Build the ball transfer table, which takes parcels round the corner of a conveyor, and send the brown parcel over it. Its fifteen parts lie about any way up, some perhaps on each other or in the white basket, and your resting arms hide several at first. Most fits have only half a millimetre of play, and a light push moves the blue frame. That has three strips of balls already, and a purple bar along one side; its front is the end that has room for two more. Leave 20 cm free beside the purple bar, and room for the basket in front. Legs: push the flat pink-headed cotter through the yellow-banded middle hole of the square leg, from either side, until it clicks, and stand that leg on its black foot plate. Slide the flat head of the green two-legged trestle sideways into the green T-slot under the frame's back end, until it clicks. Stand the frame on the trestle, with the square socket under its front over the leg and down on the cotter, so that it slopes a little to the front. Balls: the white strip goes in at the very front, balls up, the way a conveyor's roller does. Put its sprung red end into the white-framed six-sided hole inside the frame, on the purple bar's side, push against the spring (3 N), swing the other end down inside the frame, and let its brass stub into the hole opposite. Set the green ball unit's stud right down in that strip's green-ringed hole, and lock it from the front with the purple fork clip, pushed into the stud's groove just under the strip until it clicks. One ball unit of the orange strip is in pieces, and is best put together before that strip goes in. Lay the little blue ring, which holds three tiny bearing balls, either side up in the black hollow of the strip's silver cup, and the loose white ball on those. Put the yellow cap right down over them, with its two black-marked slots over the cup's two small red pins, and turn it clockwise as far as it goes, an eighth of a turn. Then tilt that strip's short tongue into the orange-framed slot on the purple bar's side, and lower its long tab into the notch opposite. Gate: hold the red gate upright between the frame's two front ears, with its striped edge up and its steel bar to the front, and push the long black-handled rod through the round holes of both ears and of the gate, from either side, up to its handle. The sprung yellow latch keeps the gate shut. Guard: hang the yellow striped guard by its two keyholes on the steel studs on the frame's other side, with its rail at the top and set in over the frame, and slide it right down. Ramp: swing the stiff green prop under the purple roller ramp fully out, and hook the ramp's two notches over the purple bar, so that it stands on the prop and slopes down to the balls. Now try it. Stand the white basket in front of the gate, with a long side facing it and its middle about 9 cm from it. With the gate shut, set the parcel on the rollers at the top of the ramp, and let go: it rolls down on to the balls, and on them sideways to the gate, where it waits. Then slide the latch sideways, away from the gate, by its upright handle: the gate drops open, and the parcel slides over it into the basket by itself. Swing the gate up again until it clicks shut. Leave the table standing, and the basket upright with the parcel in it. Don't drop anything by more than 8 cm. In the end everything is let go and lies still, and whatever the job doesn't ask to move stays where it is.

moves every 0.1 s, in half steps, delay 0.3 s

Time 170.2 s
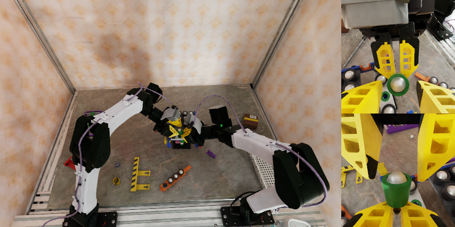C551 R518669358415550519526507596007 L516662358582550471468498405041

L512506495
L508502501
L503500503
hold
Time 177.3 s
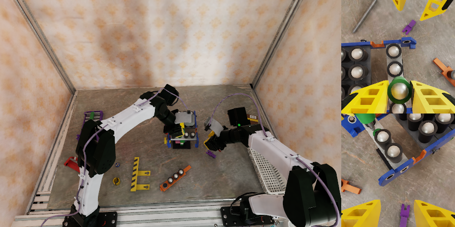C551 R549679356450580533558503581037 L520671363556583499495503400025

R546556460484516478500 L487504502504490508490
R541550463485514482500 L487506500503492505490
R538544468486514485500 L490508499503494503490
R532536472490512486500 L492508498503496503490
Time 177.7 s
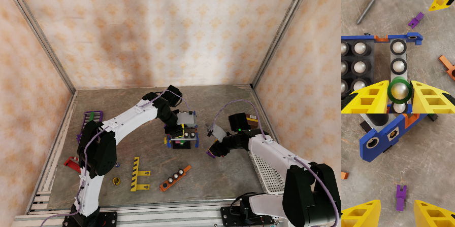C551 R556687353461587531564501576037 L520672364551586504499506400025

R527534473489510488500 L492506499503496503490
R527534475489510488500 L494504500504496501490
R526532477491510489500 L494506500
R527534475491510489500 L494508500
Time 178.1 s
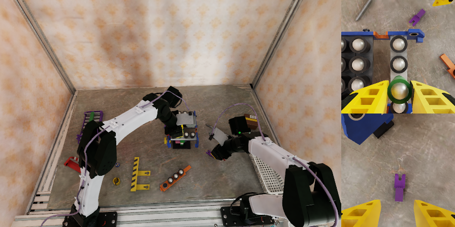C551 R558690351466589530567501574037 L519673364550587504500505400025

R524532476490510491500 L494504500
R519526479492508493500 L494502500
R516520482492508493500 L492502498
R514520481492506493500 L492504498
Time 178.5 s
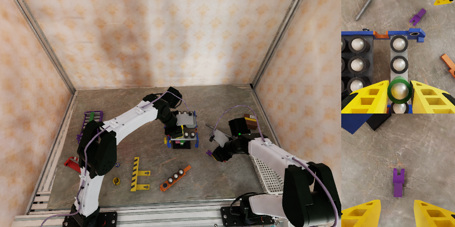C551 R560692350469590529568500573037 L519674364550586505500505400025

R515520480492506493500 L494498498
R514520481491506495500 L497488501
R512518483493506496500 L499482502
R509512486495504496500 L500484500
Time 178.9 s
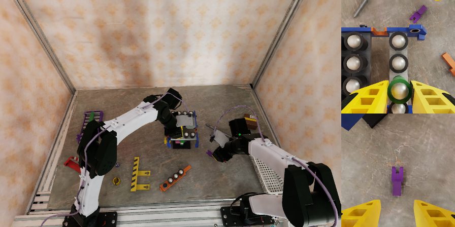C551 R561693350470591529569499573037 L519676364549587504501505400025

R505508491 L501486498
R502502494 L501490498
hold
hold
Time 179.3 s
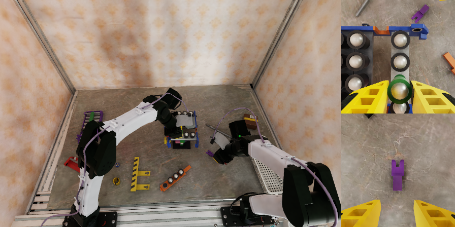C551 R562695348473592528571499571037 L518675364549587507502507400025

hold
hold
hold
hold
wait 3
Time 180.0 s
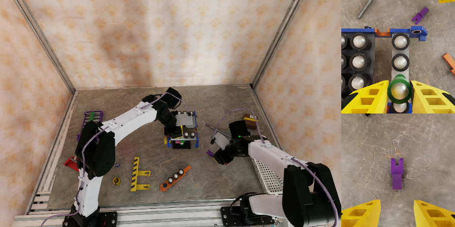C551 R563695348473592528571499571037 L519674364550587507502507400025

hold
hold
hold
hold
L499504497
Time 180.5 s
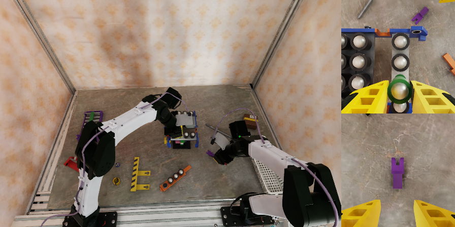C551 R563695347473592527571499571037 L519674364549587507502507400025

L499506497501500503490
L499510497
L498512499501500504490
L499508502
L499504504
L499504504
L499504504
L499504502
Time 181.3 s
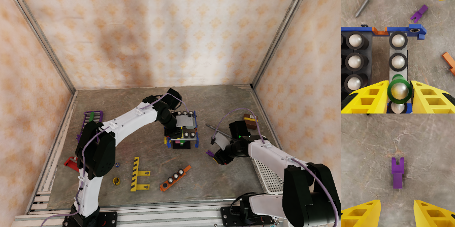C551 R563695347473592527571499571037 L518675363548587507501507400025

L499504502
L499504502
hold
hold
hold
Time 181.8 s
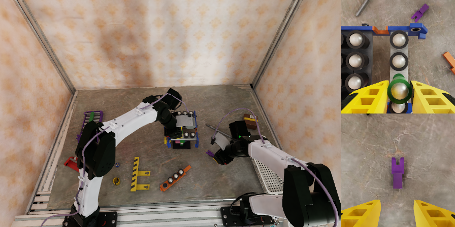C551 R563695347473592527571499571037 L518675364548587507502507400025

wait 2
L501508503
L501512503
L501512503
L501512503
L501512503
L501510503
L502510501
L500508500
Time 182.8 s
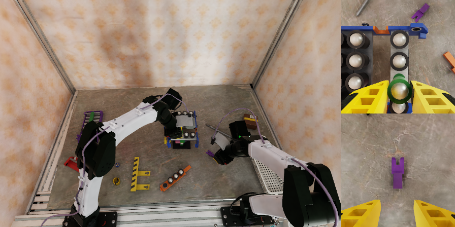C551 R563695347473592527571499571037 L518675364548587507502508400025

L500508500
L500506500
L500504500
L500506500
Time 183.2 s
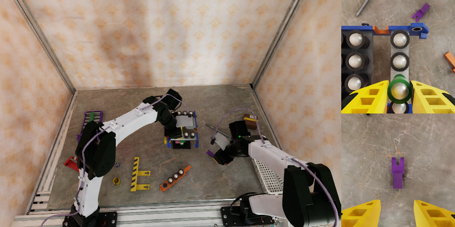C551 R563695347473592527571499571037 L518676364548587508502508400025

L500506500
L500504500
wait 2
L499504502
L499508502
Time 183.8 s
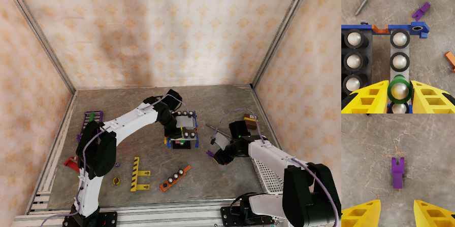C551 R563695347473592527571499571037 L518677364548588507502507400025

L499508502
L497506501
hold
hold
L499504502
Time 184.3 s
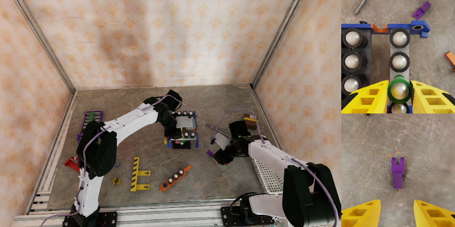C551 R563695347473592527571499571038 L518678364548588507502507400025

L499510502
L499514502
L499516504
L499516504
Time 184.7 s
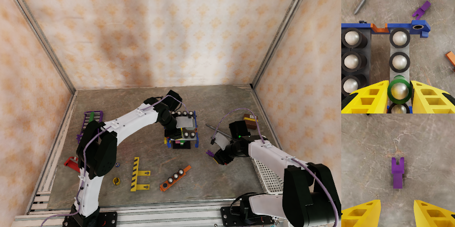C551 R563695347473592527571499571038 L518678364548588507502507400025

L499518504
L499512502
L499506502
hold
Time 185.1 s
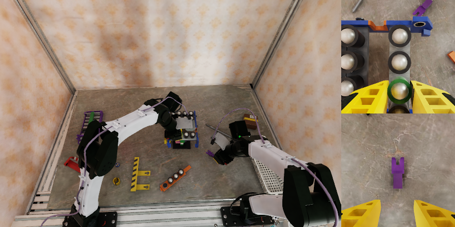C551 R563695347473592527571499571038 L518681364548588507502507400025

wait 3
R493522508 L500502500500500500518
R485542514499498502500 L500502500500500500518
R481560521 L494492498500500500516
R477568526 L486484498
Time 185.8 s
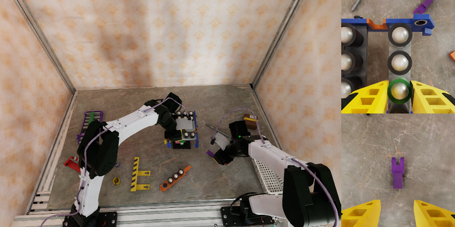C551 R563695347473592527571499571038 L518681364548588507502508400026

R481544527 L489484496
R486520529508502502500 L483468495
R490504526510502501500 L477456493
R492504518506502502500 L475450492
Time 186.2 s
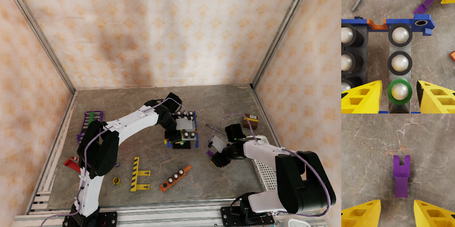C551 R561704347473593523570502572038 L519681364548588508502508400041

R494506513 L477440493
R495506509 L481430494
R496506507 L485424495504500495500
R497504503 L485420495506500495500
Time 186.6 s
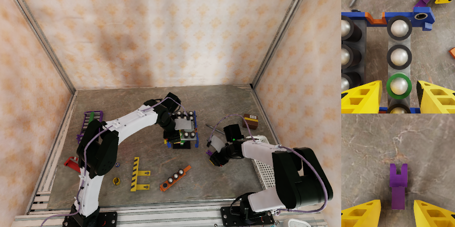C551 R560705350472592527570500572038 L517682364546589506502506400041

L485420495506500494500
L487418494506500494500
L487418496506500494500
L489424496504500493500
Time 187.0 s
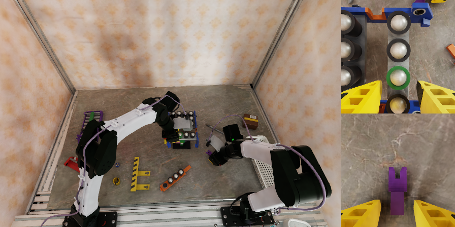C551 R560705350472592527570500571038 L515680364545589505502505400041

L491432495504500493500
L492438493504500493500
L494438492504500493500
L494438494504500493500
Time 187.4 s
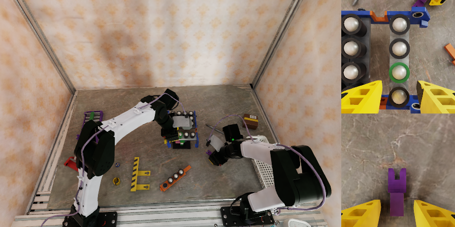C551 R560705351472592527571500571038 L514677364545589506502506400041

L494438494504500493500
L497444495506500494500
L499462497504502495500
L499490496
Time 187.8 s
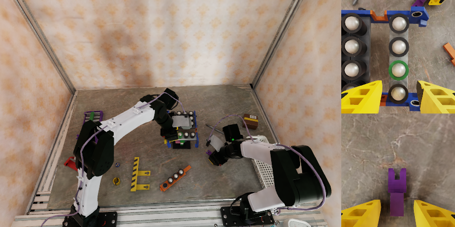C551 R560705351472592527571500571038 L513674364545589506502506400041

L501508498
L500514500
L500512500
L501512503
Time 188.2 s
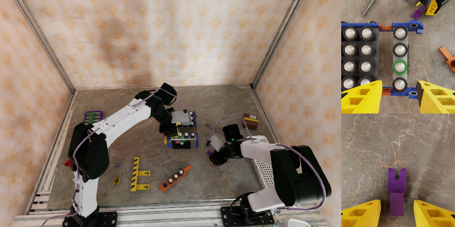C551 R560705351472592527571500571038 L513668363548587508501508400041

L501512503
L501512503
L501512503
L501512503
L501510503
R500500500500500500463 L501510503
R500500500500500500463 L501506503
R500500500500500500484
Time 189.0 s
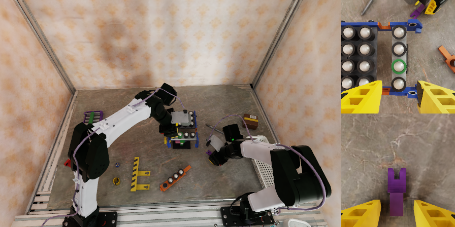C551 R560705351472592527571500571038 L513668363548587508501508400041

R500500500500500500488
R500500500500500500488
R500500500500500500488
R500486500
